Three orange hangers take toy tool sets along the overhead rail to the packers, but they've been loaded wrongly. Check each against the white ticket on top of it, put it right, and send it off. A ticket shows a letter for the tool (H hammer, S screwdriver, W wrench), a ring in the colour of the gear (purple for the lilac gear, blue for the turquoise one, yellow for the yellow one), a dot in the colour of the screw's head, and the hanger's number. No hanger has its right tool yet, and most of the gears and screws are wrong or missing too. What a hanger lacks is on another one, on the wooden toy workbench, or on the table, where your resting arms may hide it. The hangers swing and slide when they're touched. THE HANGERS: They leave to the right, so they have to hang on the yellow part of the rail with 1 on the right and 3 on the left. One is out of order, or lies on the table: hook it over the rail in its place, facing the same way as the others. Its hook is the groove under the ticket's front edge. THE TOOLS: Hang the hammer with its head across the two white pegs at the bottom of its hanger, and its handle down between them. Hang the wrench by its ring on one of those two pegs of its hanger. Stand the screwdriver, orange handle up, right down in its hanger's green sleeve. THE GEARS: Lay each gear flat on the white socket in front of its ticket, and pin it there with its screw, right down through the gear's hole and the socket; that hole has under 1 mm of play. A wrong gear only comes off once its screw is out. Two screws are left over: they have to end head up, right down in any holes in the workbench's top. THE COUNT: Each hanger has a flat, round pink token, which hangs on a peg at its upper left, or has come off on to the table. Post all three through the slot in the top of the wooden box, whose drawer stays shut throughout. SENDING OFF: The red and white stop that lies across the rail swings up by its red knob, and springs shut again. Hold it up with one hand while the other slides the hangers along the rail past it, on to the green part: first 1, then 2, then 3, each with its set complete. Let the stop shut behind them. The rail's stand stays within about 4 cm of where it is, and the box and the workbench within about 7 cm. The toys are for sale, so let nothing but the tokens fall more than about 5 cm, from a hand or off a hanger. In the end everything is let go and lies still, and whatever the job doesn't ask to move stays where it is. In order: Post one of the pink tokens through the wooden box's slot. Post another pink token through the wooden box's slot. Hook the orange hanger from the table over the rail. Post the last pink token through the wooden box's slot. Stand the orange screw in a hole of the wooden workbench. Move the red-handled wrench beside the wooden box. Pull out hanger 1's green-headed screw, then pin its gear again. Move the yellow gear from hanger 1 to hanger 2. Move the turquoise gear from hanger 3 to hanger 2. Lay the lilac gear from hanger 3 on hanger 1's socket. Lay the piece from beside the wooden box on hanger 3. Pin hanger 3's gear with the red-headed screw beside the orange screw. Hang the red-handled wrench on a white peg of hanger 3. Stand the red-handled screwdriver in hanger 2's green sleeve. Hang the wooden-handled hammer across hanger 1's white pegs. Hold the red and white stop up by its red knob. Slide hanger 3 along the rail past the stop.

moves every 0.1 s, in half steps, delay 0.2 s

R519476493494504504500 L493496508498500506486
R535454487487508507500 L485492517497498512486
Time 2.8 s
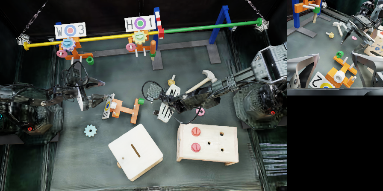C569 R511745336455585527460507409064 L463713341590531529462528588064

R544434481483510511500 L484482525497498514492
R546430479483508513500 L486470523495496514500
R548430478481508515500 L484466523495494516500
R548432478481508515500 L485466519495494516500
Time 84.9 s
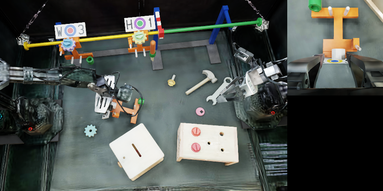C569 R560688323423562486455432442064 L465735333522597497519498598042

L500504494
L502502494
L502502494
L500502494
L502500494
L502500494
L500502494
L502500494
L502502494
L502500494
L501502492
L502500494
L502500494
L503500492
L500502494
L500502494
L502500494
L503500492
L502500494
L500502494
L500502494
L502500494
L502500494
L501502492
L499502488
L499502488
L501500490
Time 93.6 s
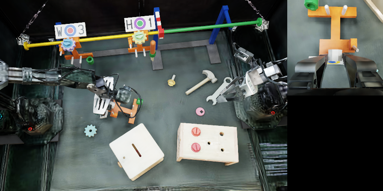C569 R560688323423562486455432442064 L463733332520598496520500598026

L514442499500500494490
L512442501502500494490
L512434503506506496490
L509426509510512499490
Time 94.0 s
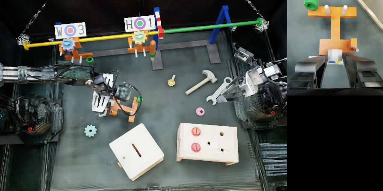C569 R560688323423562486455432442064 L464726332519598495520501598026

L507432513518522503490
L505438516525530508490
L504444520529532510490
L504448524529532512490
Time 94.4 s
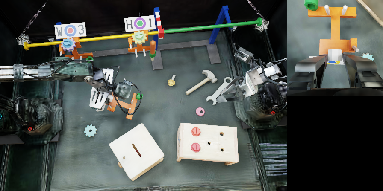C569 R560688323423562486455432442064 L463718334514599502531493595026

L504448526529532516490
L504448528531532516490
L504446526531532516490
L504446526531532516490
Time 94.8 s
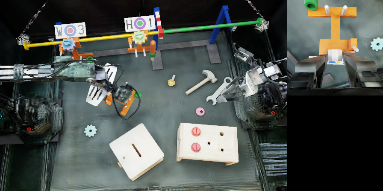C569 R560688323423562486455432442064 L462710339505598517550483585026

L504444528531530516490
L504444528531530518490
L506444527531530518490
L506444527531530516490
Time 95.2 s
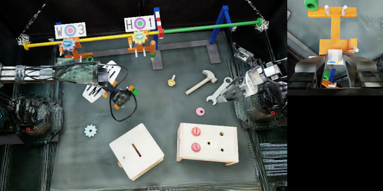C569 R560688323423562486455432442064 L461702344498594534568477569026

L506442525531528518490
L506440527533528519490
L506440527533526519490
L508440529533526519490
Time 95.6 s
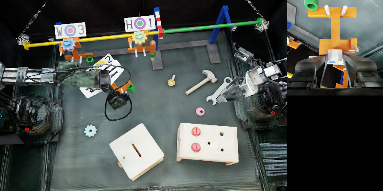C569 R560688323423562486455432442064 L461695349493586550583477551026

L506438531533526521490
L508438531533526521490
L506440529532524522490
L506442529532522522490
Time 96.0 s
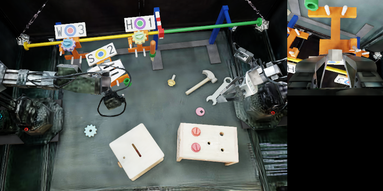C569 R560688323423562486455432442064 L461686354492575566593483532026

L508446529532522522490
L510446531534522523490
L508464531527518516490
L502482528517510509490
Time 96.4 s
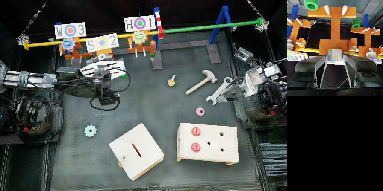C569 R560688323423562486455432442064 L462678360492561579599494515026

L500494524512506505490
L498496524508502503490
L496494526508502501490
L496492524508502501490
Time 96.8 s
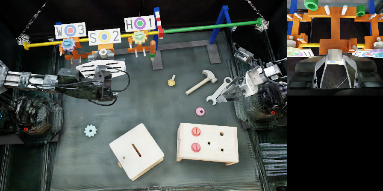C569 R560688323423562486455432442064 L463678363493555583600499509026

L496492524508502501490
L496490522508500501490
L495488518506500500490
L495488512
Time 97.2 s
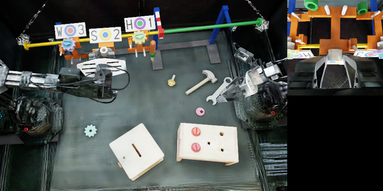C569 R560688323423562486455432442064 L463679366493553584600500508026

L495486510
L495486508
L495486508
L495486508
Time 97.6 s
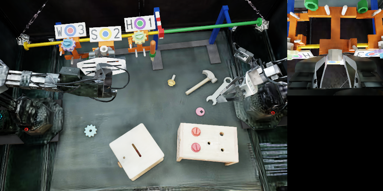C569 R560688323423562486455432442064 L463679366493553585600502507026

L495484508
L495486508
L495484508
L497486508
L498486506
L496486506
L495486508
L495484508
L495484508504498496490
L495486508
L496484506504498496490
L498484506
L495484508
L497486508
L498486506
L495486508
L497484508
L498484506
L495486508
L499480510505498492490
L501476512505494488490
L501476512505494488490
L501476510505496490490
L501480508504498494490
L501480508504498494490
L499480508504498494490
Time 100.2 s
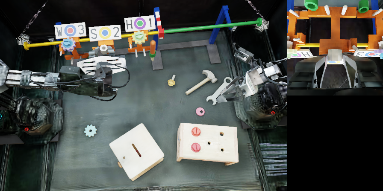C569 R560688323423562486455432442064 L463679367493553585600499509026

L499480508504498494490
L502480506504498494490
L502480506504498494490
L502480506504498494490
L499480508504498494490
L501478508505498492490
L502480506504498494490
L502480506504498494490
L499480508504498494490
L502480506504498494490
L501482508504498494490
L499482508504498494490
L502480506504498494490
L501480508504498494490
L500482506504498494490
L502482506504498494490
L500482506504498494490
L500480506504498494490
L500482506504498494490
L499482508504498494490
L498480520504498494490
L497480534505498492490
L497482542505496492490
L495480538504496494490
L494480532506498496490
L496480522504500496490
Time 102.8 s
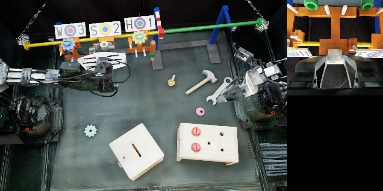C569 R560688323423562486455432442064 L462679372492553584599498510026

L497480518504500494490
L497480520504498494490
L496480522506498494490
L492480523506498496490
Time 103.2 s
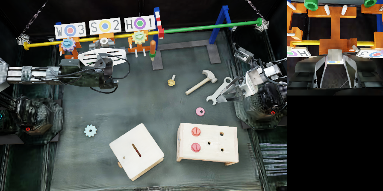C569 R560688323423562486455432442064 L463679375493553584599497510026

L492482521
L493482516504498496490
L495482510
L495482508
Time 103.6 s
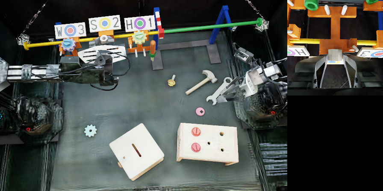C569 R560688323423562486455432442064 L462678377492553585599497511026

L496482506
L498482506
L495482508
L496482506
L496482506
L496482506
L496482506
L496482506
L496482506
L498482506
L496482506
L496482506
L496482506
L496482506
L496482506
L495482508
L498484506
L498484504
L498482504
L498484504
L498486504
L498484504
L500490504
L498498504504500498490
L498504502
L498512502502502500490
L500506502
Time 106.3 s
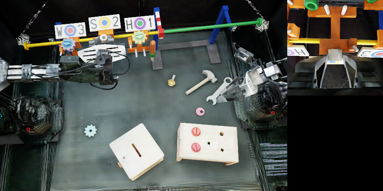C569 R560688323423562486455432442064 L462679378493552585599497511026

L500506500
L498508500
L498506500
L500506502
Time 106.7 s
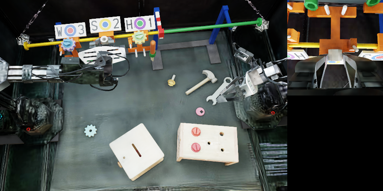C569 R560688323423562486455432442064 L462681378493552585599497510026

L502508506
L502506506
L502502506
L500500506
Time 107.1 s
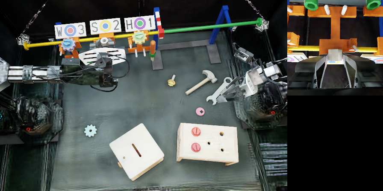C569 R560688323423562486455432442064 L462683378494553585600497509026

L498502504
hold
hold
L500498504
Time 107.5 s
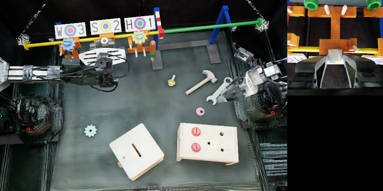C569 R560688323423562486455432442064 L462684378494553585600497509026

L500498504
hold
hold
hold
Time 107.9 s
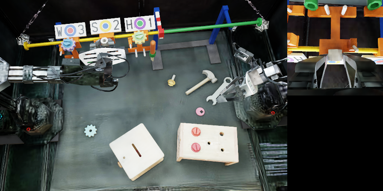C569 R560688323423562486455432442064 L462683378494552585599496509026

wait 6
L500504500
L500508500
L500508500
L502504500
hold
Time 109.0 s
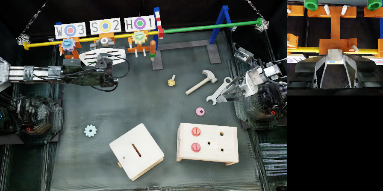C569 R560688323423562486455432442064 L462684378493552585599496510026

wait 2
L500500500500500500514
L500498500500500500513
L500500498500502500511
hold
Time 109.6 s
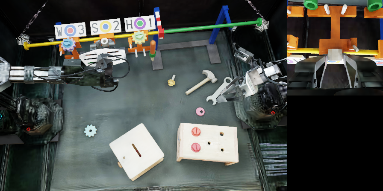C569 R560688323423562486455432442064 L462684378493551586599497510036

hold
L498504498
L498502498
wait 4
R486518501505498486488 L500488476
R474538502510494471488 L501474456
R465550507513492463493 L505472454
